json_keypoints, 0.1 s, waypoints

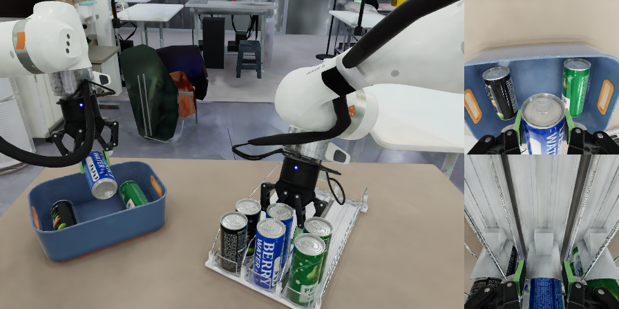R 398 -110 65, -37 21 -91, -51 -86 1, 47. L 539 312 136, -18 -13 -97, 48 -88 3, 53. Camera -153 9 562, 87 -1 -49, 0 -100 3
{"right": {"points": [441.7, -135.7, 173.1, 415.0, -81.0, 64.3, 380.3, -138.8, 64.7]}, "left": {"points": [560.9, 328.3, 252.5, 556.8, 280.3, 136.7, 521.9, 344.4, 134.4]}}

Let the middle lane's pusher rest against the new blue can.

{"right": {"points": [454.0, -141.9, 169.4, 422.0, -97.4, 60.4, 399.2, -135.6, 60.6]}, "left": {"points": [547.3, 308.2, 275.8, 544.3, 267.5, 160.6, 526.2, 309.3, 155.4]}}
